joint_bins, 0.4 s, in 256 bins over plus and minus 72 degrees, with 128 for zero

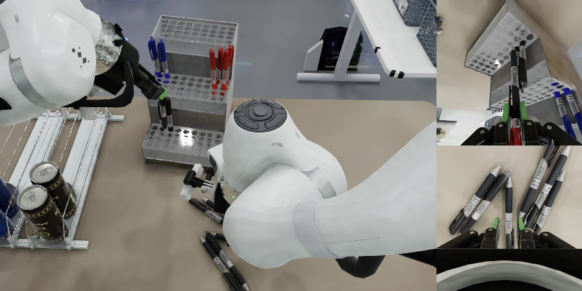R joints 29 3 17 -137 -1 142 -27, 355 -55 37, 0 1 -100, 96 -28 0, 25. L joints -18 1 -6 -124 -34 153 -122, 590 111 204, 34 -48 -81, 81 58 0, 15. Camera 8 5 719, 65 -2 -76, 0 -100 2

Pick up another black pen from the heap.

128 130 128 128 127 130 129 71 128 130 128 130 128 126 127 0
